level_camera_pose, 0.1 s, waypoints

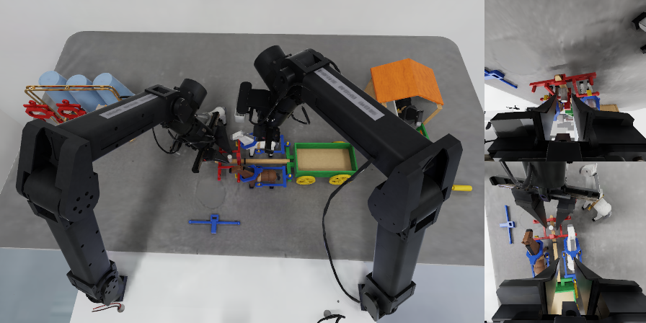R 32 584 352, -31 95 4, 13 0 99, 25. L -52 649 324, 58 80 -16, 27 0 96, 26. Camera 717, -2 90 43, 100 2 0
R508646338469595504513500599025 L487662331558580484527500596026

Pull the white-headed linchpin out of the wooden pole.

R508646338470595504513500599025 L487662331558580484527500596000
